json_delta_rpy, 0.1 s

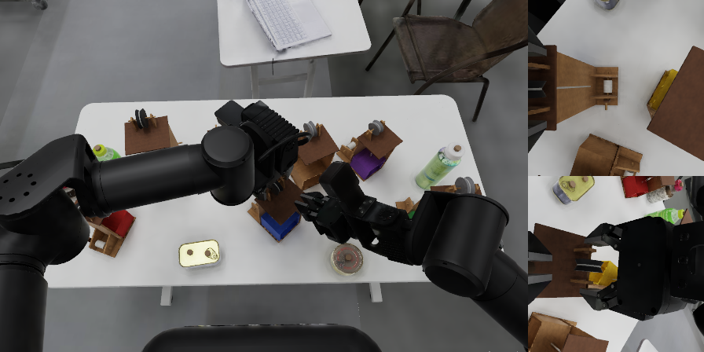R 391 -83 231, 50 58 -65, 76 -65 0, 13. L 446 -18 207, -3 -3 -100, 70 -72 0, 62. Camera 147 -11 875, 43 2 -90, 0 -100 -2

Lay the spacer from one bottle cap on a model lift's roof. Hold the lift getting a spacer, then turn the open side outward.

{"right": {"position": {"x": 1.0, "y": 6.0, "z": -5.9}, "rotation": {"roll": 0.0, "pitch": 0.2, "yaw": 0.1}, "grip": 0.00}, "left": {"grip": 0.19}}
